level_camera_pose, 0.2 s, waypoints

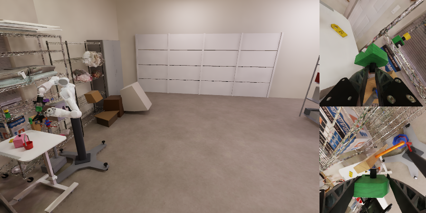R -1643 826 2106, -7 90 -42, 66 36 66, 68. L -1603 911 1910, -90 37 -23, -43 -73 53, 16. Camera 1026, 0 35 94, 100 0 0
R089706776493590458566536566068 L099728728410537477457427553016

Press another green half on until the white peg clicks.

R088712781490594469558531575027 L104726735407535488465426558000
